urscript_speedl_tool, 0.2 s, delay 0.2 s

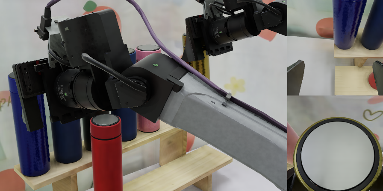R 129 260 950, -57 37 73, 78 -3 62, 64. L -158 260 606, -63 25 74, 76 -1 65, 84. Camera 631, 0 36 93, 100 0 0

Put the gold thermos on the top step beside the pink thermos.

speedl(in_tool([-0.030, -0.007, 0.038, -0.10, 0.00, -0.03]), a=5) # right
rq_move(188) # right
speedl(in_tool([0.000, 0.000, 0.000, 0.00, 0.00, 0.00]), a=5) # left
rq_move(9) # left
